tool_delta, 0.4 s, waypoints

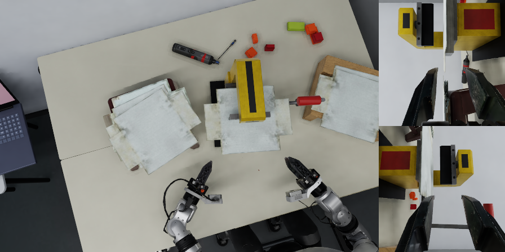R 304 1070 50, -69 -1 73, 0 -100 -2, 34. L 66 1115 38, 48 1 87, 1 100 -2, 34. Camera 1261, 0 99 14, 100 0 0

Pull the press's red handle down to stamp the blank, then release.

R435572521502498501505 L438492442502464501501
